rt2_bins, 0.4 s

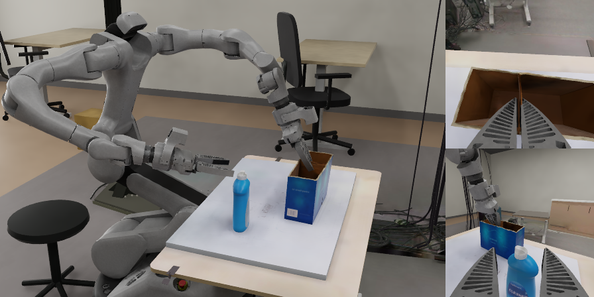R 470 -251 211, 87 44 -23, 46 -89 3, 93. L 689 4 147, 44 4 -90, 6 -100 -1, 4. Camera 972 -1665 822, -32 88 -34, 94 34 0

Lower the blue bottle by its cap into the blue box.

0 131 130 134 125 138 147 57 129 127 127 128 127 128 251
